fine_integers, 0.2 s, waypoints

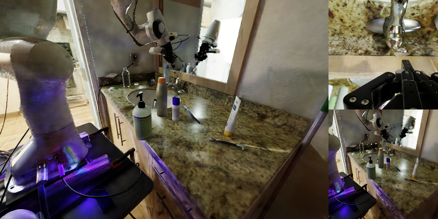R 740 110 196, 47 -9 -88, 21 98 1, 0. Camera -18 -507 327, 66 61 -44, 68 -73 2
73951,11031,19552,2809,26265,-573,38

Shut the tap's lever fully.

76425,10548,18959,2843,26402,-732,36
